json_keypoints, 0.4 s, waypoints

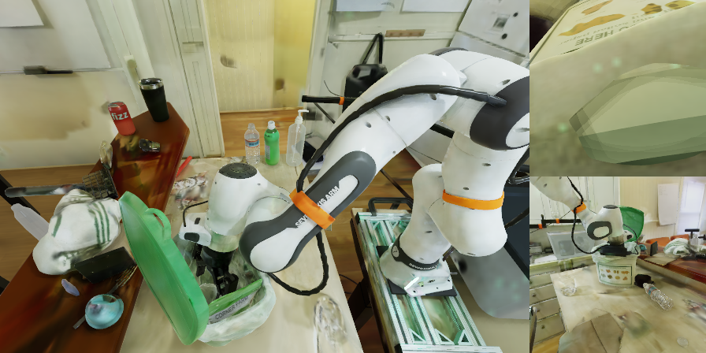R 603 156 104, 25 25 -93, -70 71 0, 84. Camera 455 408 727, 2 -73 -68, -100 -3 0
{"arm": {"points": [572.7, 126.0, 215.9, 639.5, 118.9, 103.7, 566.7, 193.2, 103.9]}}

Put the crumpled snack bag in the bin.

{"arm": {"points": [551.7, 104.1, 345.8, 625.0, 104.4, 237.6, 552.4, 178.2, 238.1]}}
